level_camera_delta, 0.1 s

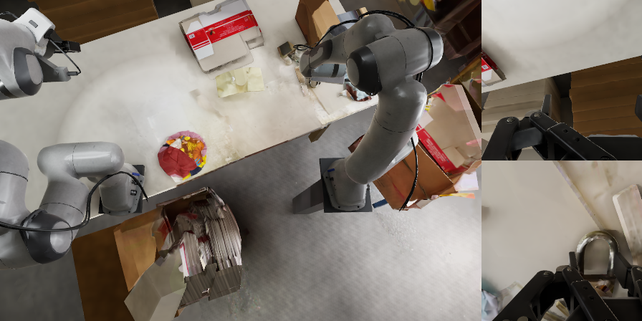R 361 1230 707, 0 100 -1, -99 0 12, 43. L -560 829 583, -2 86 50, -100 1 -4, 88. Camera 1247, 1 97 25, 100 -1 0

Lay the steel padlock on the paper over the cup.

R503440492501499500460
